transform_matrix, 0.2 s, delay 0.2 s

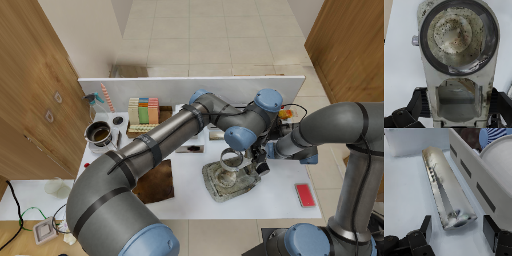R 523 -237 24, 23 83 -51, 96 -26 0, 62. L 320 -162 227, 0 0 -100, 95 32 0, 88. Camera -93 48 1008, 56 1 -83, -1 -100 -2
right matrix: 0.135 0.964 0.227 0.523 0.487 -0.265 0.832 -0.237 0.863 -0.002 -0.505 0.024; gripper: 0.062
left matrix: -0.315 0.949 0.001 0.320 0.949 0.315 -0.001 -0.162 -0.001 0.001 -1.000 0.227; gripper: 0.088

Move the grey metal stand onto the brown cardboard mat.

right matrix: 0.137 0.964 0.227 0.524 0.487 -0.265 0.832 -0.234 0.862 -0.003 -0.506 0.021
left matrix: -0.316 0.949 0.000 0.320 0.949 0.316 0.000 -0.163 0.000 0.000 -1.000 0.220
